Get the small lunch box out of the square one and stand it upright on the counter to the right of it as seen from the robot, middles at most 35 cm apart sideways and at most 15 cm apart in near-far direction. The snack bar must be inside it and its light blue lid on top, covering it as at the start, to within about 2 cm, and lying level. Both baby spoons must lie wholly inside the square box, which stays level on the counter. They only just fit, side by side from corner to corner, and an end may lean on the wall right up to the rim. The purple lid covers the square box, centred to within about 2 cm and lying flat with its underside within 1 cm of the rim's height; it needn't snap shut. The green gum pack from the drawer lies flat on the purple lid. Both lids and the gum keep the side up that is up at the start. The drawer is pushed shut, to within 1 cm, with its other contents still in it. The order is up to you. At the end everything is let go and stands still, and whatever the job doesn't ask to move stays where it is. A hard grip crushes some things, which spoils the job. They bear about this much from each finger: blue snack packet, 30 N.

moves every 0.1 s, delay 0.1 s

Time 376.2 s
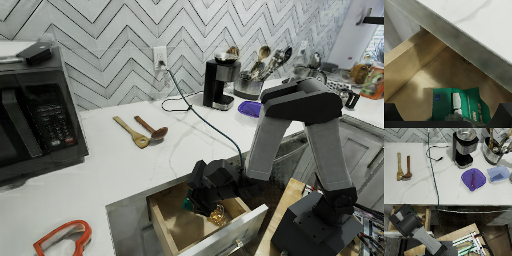C532 R514643354434569531533489594045

R493483499501502505490
R494487501501503505490
R496490501501503504490
R495490501501503505490
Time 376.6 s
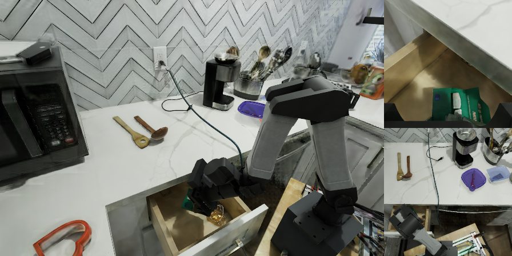C532 R513642354434569530532490594045

R495490501501503505490
R494490502501503505490
R493490503501502505490
R493492503501502504490
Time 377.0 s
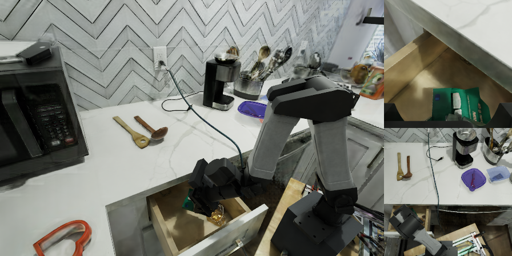C532 R513641353434568531533490594045

R495495502501501503490
R496497501
R497498501
R498499500
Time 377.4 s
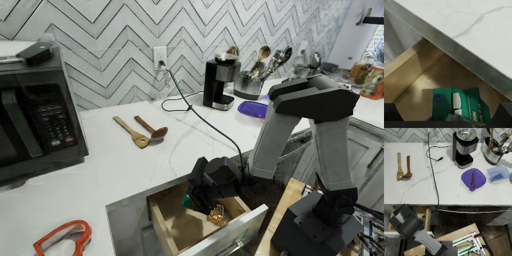C532 R512639354432566533535490593045

hold
hold
hold
R497486497500500503490
R494473493501500506490
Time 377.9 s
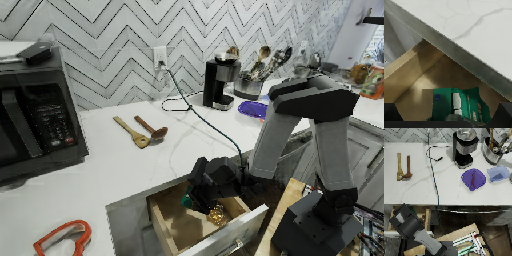C532 R512639354432565533535490593045

R500467486500500505490
R509471480
R515471479499501498490
R517470481499501496490
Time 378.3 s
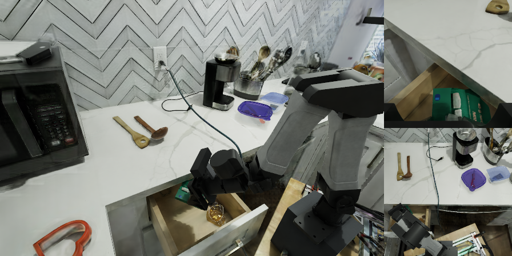C532 R508625349424557532534493594045

R513459488500502496490
R510452494500503497490
R511454499499503493490
R512456501499502490490
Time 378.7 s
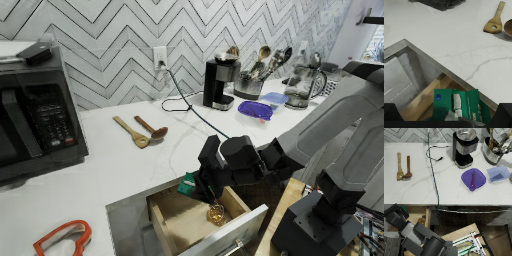C532 R509605344421552532535495594045

R518456504499502489490
R523457505500502489490
R527463512500504488490
R527468517499505488490
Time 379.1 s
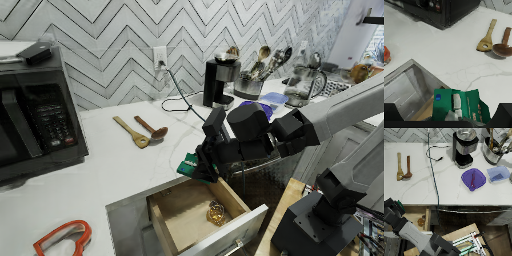C532 R509588344420551532535496594045

R523479530499508488490
R520487538499510488490
R514498542499510489490
R508503542498510490490
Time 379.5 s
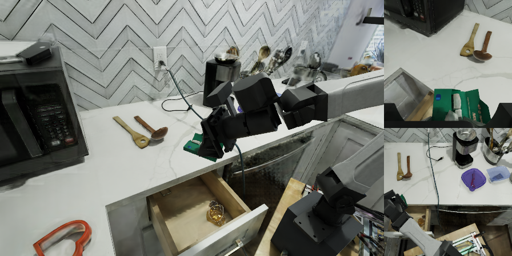C532 R514576356427554542547495588045

R503508538498508490490
R500512538498506490490
R501512539498505491490
R501511542498506492490
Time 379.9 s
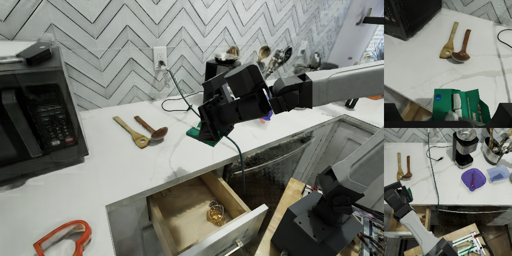C532 R514576370435556551558493581045

R502508543498506494490
R502505542498505495490
R503503542498505496490
R501503530498502496490
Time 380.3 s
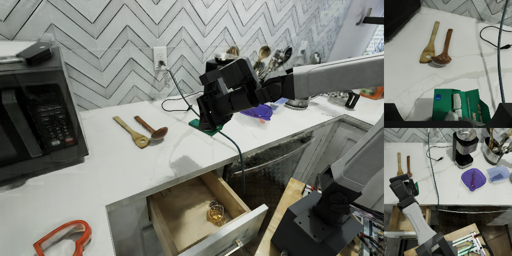C532 R516575385442557559567493574045

R502504530498502496490
R504506533498503496490
R506506538498504496490
R510506542499505497490
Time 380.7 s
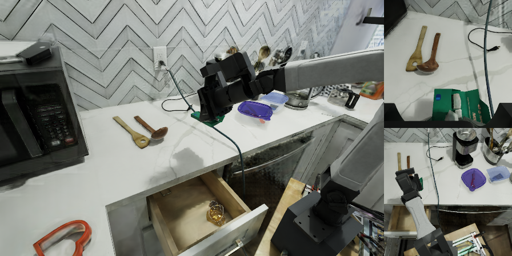C532 R517574394446557562572493569045

R511505541499505497490
R510504541499504498490
R510503542499504498490
R511503543500504499490
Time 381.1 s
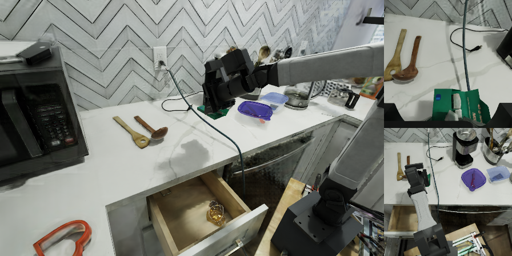C532 R522574407453557568579492561045

R512504543500504499490
R514504543500504499490
R515503544500504499490
R517502544500504499490
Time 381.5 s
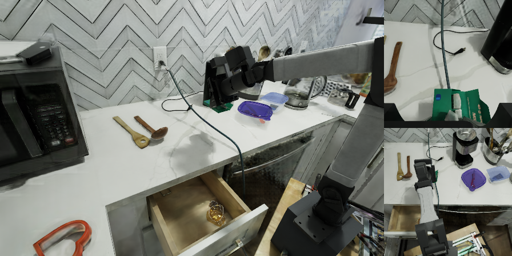C532 R529574419460556572585492553045

R510503532
R511505531500501499490
R514506532500501499490
R519506539500503499490
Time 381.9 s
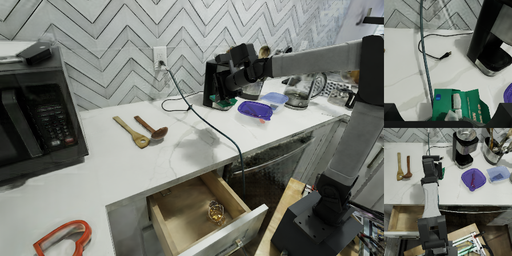C532 R535573430466555576588492546045

R516506533
R516505532500502499490
R517505531500502499490
R520506535500502500490
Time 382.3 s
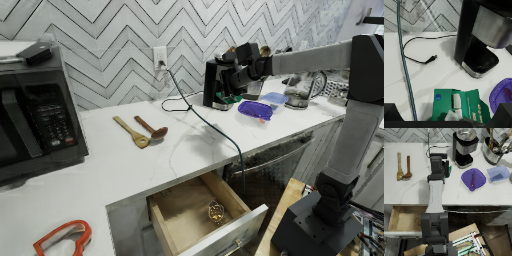C532 R542573438471555579591491539045

R528509537499504499490
R531512536499504498490
R529514534498503498490
R529515531498503498490
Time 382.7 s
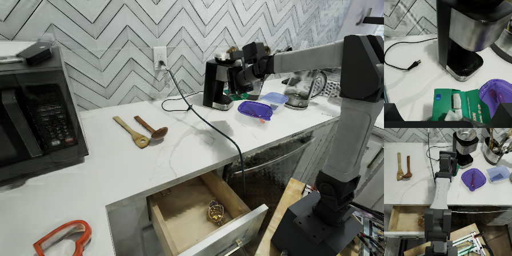C532 R553573449479554582595491530045

R531516531498503499490
R533516530498503499490
R534514531499503499490
R535511531500503499490
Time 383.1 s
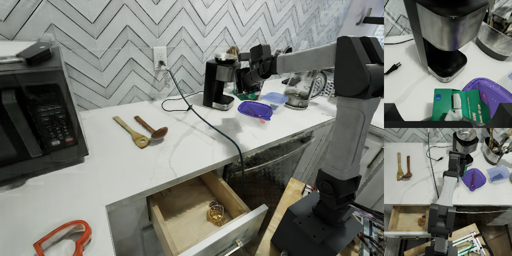C532 R565576457486555582597491522045

R535509531500503499490
R523508524
R524509523500501499490
R527512523499501499490
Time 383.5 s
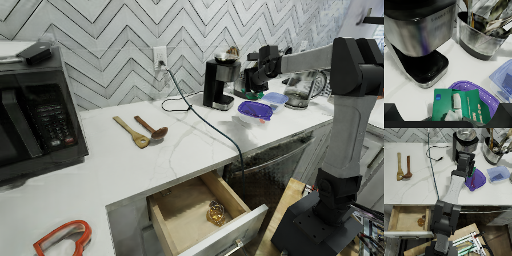C532 R575576463493554584598491515045

R530513525499501499490
R531520524497502499490
R525525519496501499490
R516527515495499499490
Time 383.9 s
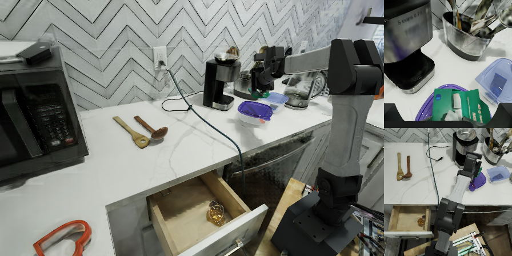C532 R585578469498554584599491508045

R510527512495497499490
R506520511497497499490
R504519509497497499490
R503518509497497499490
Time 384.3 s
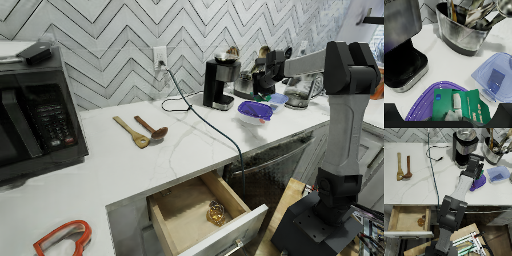C532 R587583469499556583599490508045

R502520508496497499490
R502522508496497499490
R502522507496497499490
R502522507496497499490
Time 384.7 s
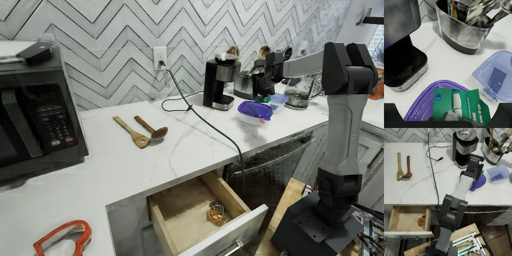C532 R587585470499558582599490508045

R503521507496497499490
R503519507497497499490
R502516507497497499490
R502513507498497500490
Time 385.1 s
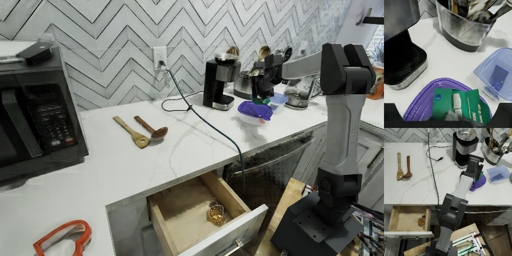C532 R587587470499559581599490508045

R502513507498497500490
R503513506498497500490
R502513506497497499490
R502512505497497499490
R501508503
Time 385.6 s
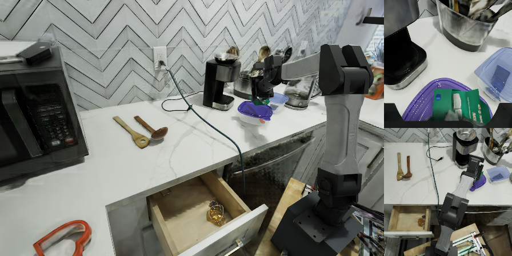C532 R588590472498560580599490510045

R500503499
hold
hold
hold
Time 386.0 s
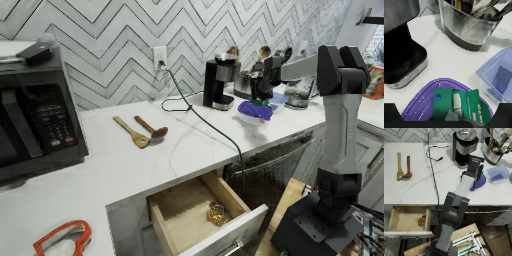C532 R588590472497560580599490512045

R501501498
R501502498
R501502498
R501501498
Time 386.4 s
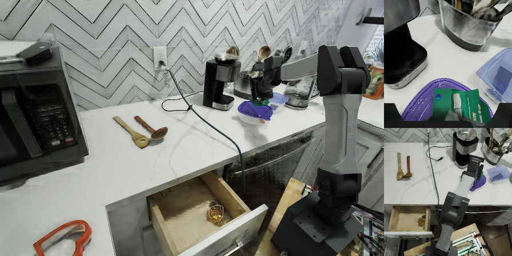C532 R588590472497560580599490512045

hold
hold
hold
hold
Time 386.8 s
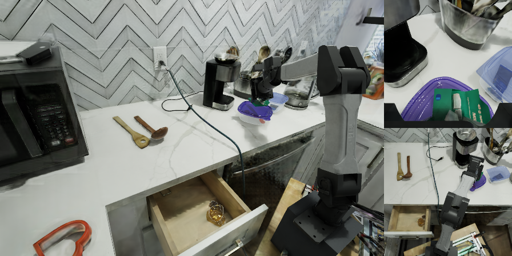C532 R588591472497561579599490512045

R501503500
R501507500499501500490
R501512500
R501516500498501501490
R501519500497501501490
R501521500497501501490
R500517499
R500515499
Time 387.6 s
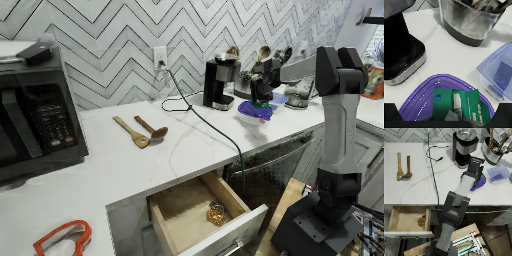C532 R589594471498563578599490511045

R499514499498500501490
R500517499
R500517499
R499515499
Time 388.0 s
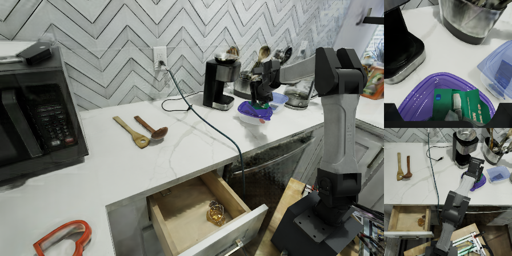C532 R589595471498564577599490511045

R499512499
R498510499
R498510499
R498511499
R498510499
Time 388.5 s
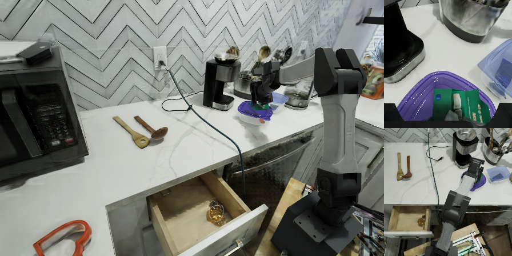C532 R589596471498564577599490512045

R499509499
R499506499
R499503499
R499503499
